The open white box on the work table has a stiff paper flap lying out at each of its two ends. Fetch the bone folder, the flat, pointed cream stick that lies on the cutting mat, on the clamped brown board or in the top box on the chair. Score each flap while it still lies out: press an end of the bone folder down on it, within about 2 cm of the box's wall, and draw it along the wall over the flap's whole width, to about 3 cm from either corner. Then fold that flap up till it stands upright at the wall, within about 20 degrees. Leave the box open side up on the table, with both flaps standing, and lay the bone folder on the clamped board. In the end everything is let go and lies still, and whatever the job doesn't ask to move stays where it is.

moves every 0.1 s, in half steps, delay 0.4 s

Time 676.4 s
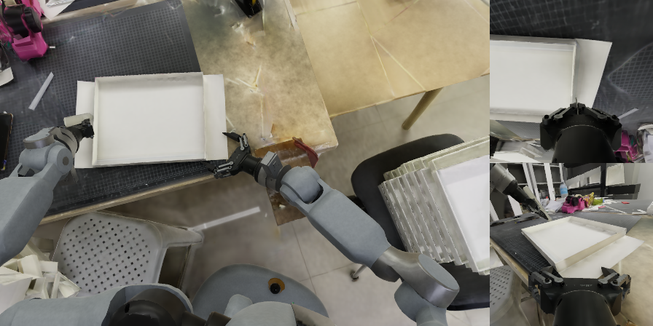C574 R478779344422538549557510582103e597728244 L394772360496579561401504489004e383671232

R505512496 L504504464
R506512498 L506504464
R506512498 L506504464
R505512496 L506504464
R505512496 L504504464
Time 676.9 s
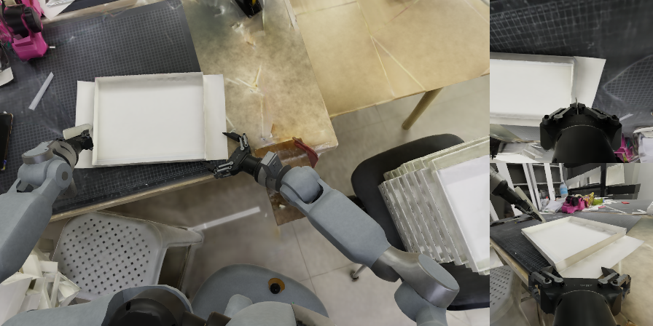C574 R478779344422538549557510582103e597728244 L394772352496579561401503489004e384670225

R506512498 L503504463
R506512498 L503504463
R505512496 L503504463
R505512496 L504504464
R506512498 L504504464
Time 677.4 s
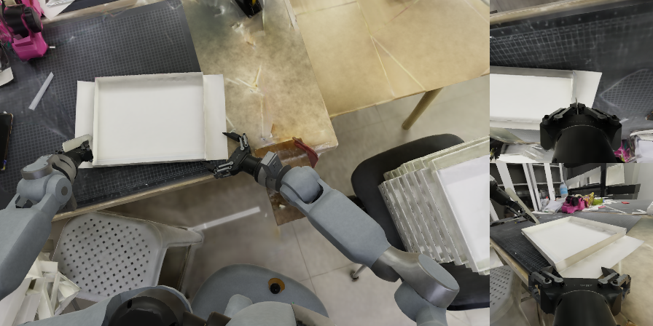C574 R478779344422538549557510582103e597728244 L395772345496579561401503489004e385669217

R506512498 L505504462
R505512496 L505504462
R505512496 L504504464
R506512498 L504504464e514506463
R506512498 L506504464e517510460
